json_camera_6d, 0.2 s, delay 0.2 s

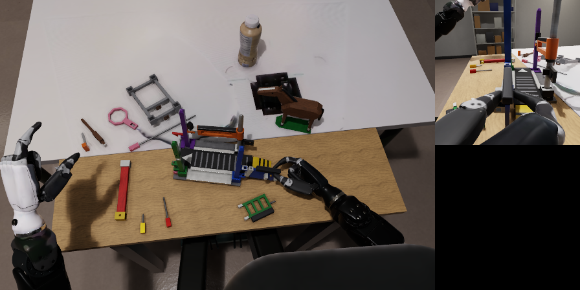R 146 69 855, -100 -4 6, 6 -88 47, 12, tips -1 98 169, -1 134 177, -14 100 120, -32 100 120, -50 102 118. L -300 -6 617, 54 -76 37, -52 -64 -56, 76, tips -2 79 169, -8 165 174, 7 102 116, 26 106 115, 44 111 111. Camera 872, 0 -45 -90
{"right": {"position": [0.146, 0.069, 0.855], "rotation": [-0.034, -0.468, -0.883, 0.060, -0.883, 0.465], "gripper": 0.012, "thumb": [-0.001, 0.098, 0.169], "index": [-0.001, 0.134, 0.177], "middle": [-0.014, 0.100, 0.120], "ring": [-0.032, 0.100, 0.120], "little": [-0.050, 0.102, 0.118]}, "left": {"position": [-0.300, -0.006, 0.617], "rotation": [-0.659, -0.111, 0.744, -0.524, -0.642, -0.560], "gripper": 0.076, "thumb": [-0.002, 0.079, 0.169], "index": [-0.008, 0.165, 0.174], "middle": [0.007, 0.102, 0.116], "ring": [0.026, 0.106, 0.115], "little": [0.044, 0.111, 0.111]}}

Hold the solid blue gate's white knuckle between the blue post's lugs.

{"right": {"position": [0.145, 0.071, 0.860], "rotation": [-0.038, -0.462, -0.886, 0.060, -0.886, 0.459], "gripper": 0.000, "thumb": [-0.001, 0.097, 0.169], "index": [-0.001, 0.134, 0.177], "middle": [-0.014, 0.100, 0.120], "ring": [-0.032, 0.100, 0.119], "little": [-0.050, 0.102, 0.118]}, "left": {"position": [-0.300, -0.006, 0.617], "rotation": [-0.659, -0.111, 0.744, -0.523, -0.642, -0.560], "gripper": 0.081, "thumb": [-0.002, 0.080, 0.169], "index": [-0.008, 0.165, 0.174], "middle": [0.007, 0.102, 0.116], "ring": [0.026, 0.106, 0.115], "little": [0.044, 0.111, 0.111]}}
